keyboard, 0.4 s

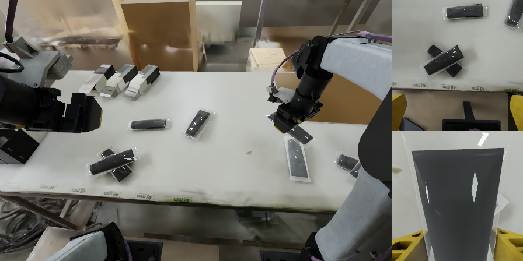R 264 434 360, 0 100 2, 86 -1 51, 50. L -255 237 231, 2 87 49, 100 2 -7, 94. Camera 551, -4 77 63, 100 5 0

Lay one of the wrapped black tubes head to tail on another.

R> d27 f33 s41 i2 e28 j1 x6
